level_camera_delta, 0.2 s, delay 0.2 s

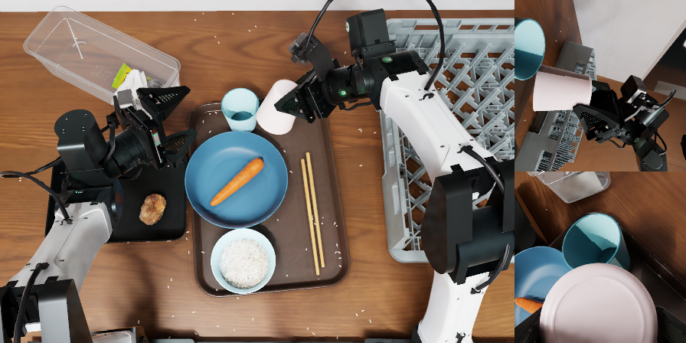R 54 738 405, -74 65 17, 51 39 76, 62. L -127 680 343, 75 19 64, -1 -96 29, 97. Camera 889, -1 94 33, 100 1 0

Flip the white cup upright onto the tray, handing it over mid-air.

R499464495475525530459 L514497517500501501501
